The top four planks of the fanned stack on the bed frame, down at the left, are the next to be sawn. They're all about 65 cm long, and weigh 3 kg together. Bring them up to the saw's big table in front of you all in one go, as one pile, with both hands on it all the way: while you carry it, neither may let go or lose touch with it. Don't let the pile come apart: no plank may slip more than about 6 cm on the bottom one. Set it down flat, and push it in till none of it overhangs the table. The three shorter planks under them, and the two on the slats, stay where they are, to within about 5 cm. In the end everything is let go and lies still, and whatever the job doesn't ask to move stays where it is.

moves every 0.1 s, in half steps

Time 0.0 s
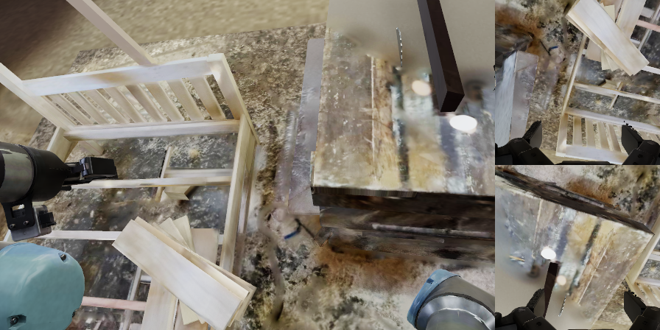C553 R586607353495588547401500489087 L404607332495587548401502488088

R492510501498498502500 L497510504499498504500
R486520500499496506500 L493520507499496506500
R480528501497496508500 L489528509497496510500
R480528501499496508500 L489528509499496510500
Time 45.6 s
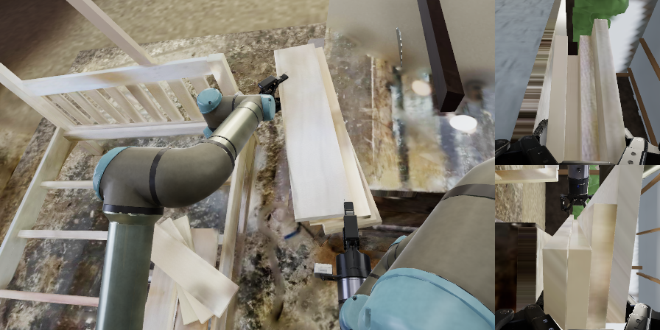C553 R520692348509500600499400500074 L492692467582499557500400499075

R522506513 L532512512498502500490
R520506512 L532512512
R522504513 L532512512498504500490
R520504512500502500490 L530512512
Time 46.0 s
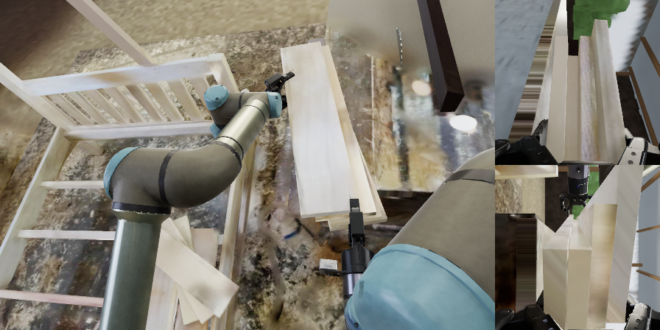C553 R524693350510500600500400500074 L498693470582500557500400500075

R520508514 L532514512
R520510512 L530516510
R522512513500502500490 L530518510498502500490
R520510512 L530518510
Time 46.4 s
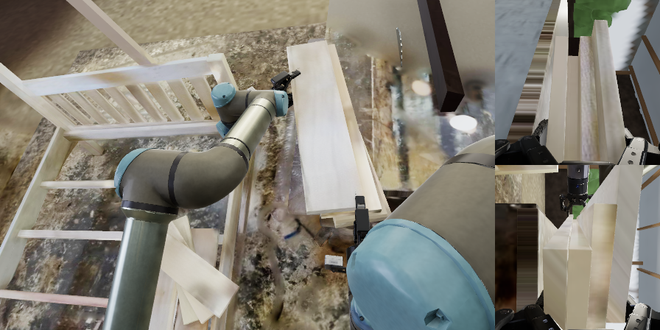C553 R527694352511500599500400500074 L502694472583500556500400500075

R520510512 L528516511498504500490
R517510510 L525516507
R515508510500502500490 L521514507
R513508508 L519514506
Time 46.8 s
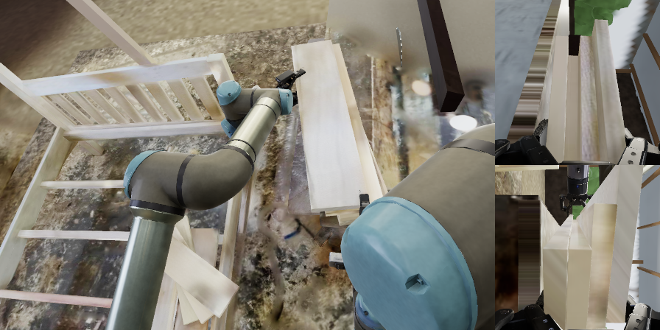C553 R530696354512500599500400500074 L507696474583500555500400500075

R513508508 L521514505
R511506507 L519512504500502500490
R509506505 L516510502
R507504505 L514510502
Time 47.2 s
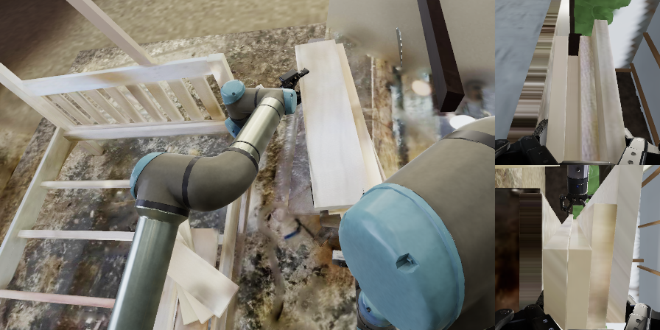C553 R532697355512500599500400500074 L509697475584500555500400500075

R507506505 L512510502
R507506505500502500490 L512512502
R506506503 L512512500
R506504503 L510510501
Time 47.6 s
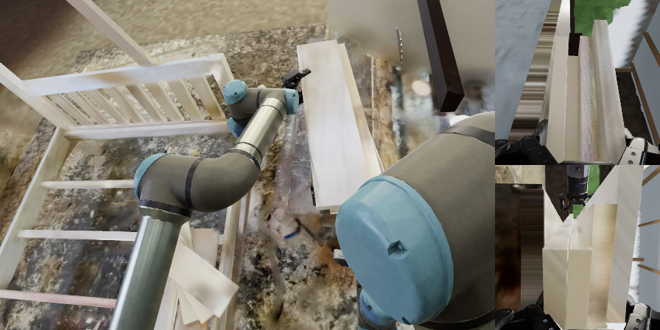C553 R533698356513500599500400500074 L511698476584500555500400500075

R504504503 L510510501498502500490
R504504503 L508508501
R504504503 L508510501
R504504503 L506508499
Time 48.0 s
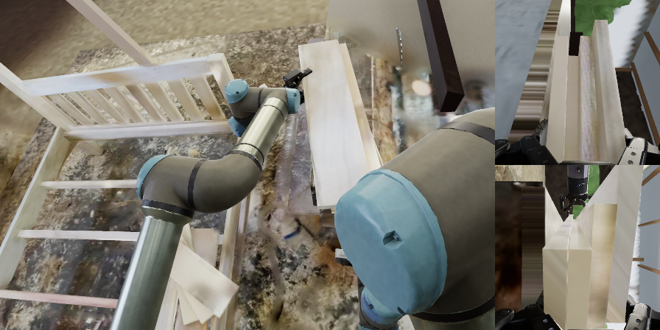C553 R534699357513500599500400500074 L512699477584500554500400500074

R504504501 L508510499
R504504501 L506508499
R504502501 L508508499
R504502503 L506508499
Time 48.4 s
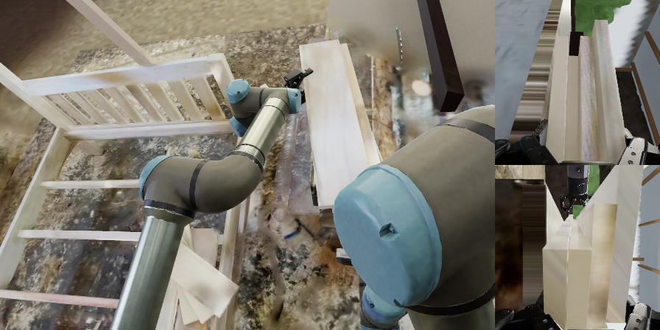C553 R535699357513500599500400500074 L513699477584500554500400500074

R504504501 L506508499
R504504501 L508508499
R502504502 L508508499500502500490
R502502504 L508508499
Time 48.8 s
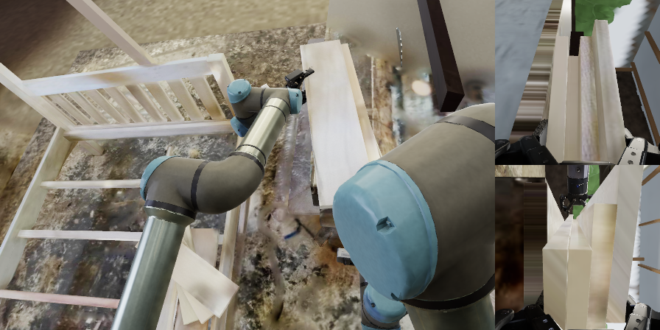C553 R535700357513500599500400500074 L513700477584500554500400500075

R502504504 L506508501
R502502502 L506506499
L506506497
L504506498
